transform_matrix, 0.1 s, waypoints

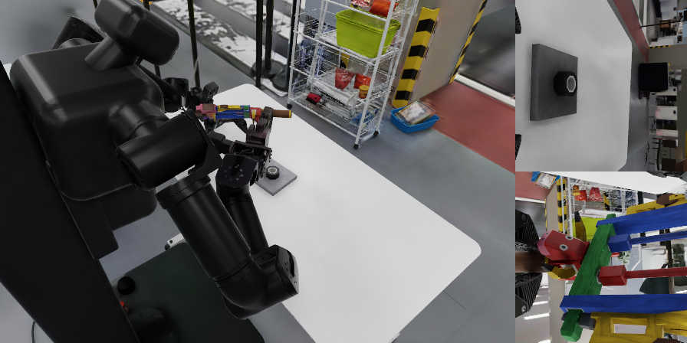R 437 17 284, 81 59 -3, 5 -3 100, 22. L 434 170 75, 17 -94 -31, -98 -17 0, 94. Camera -163 -689 924, 45 57 -69, 79 -61 1
right matrix: -0.588 0.053 0.807 0.437 0.807 -0.026 0.590 0.017 0.052 0.998 -0.028 0.284; gripper: 0.022
left matrix: 0.053 -0.985 0.165 0.434 -0.304 -0.174 -0.937 0.170 0.951 0.000 -0.308 0.075; gripper: 0.094

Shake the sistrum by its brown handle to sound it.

right matrix: -0.392 0.543 0.742 0.443 0.635 -0.424 0.646 0.025 0.666 0.724 -0.179 0.224; gripper: 0.000
left matrix: 0.056 -0.985 0.165 0.433 -0.304 -0.174 -0.937 0.169 0.951 0.003 -0.309 0.076
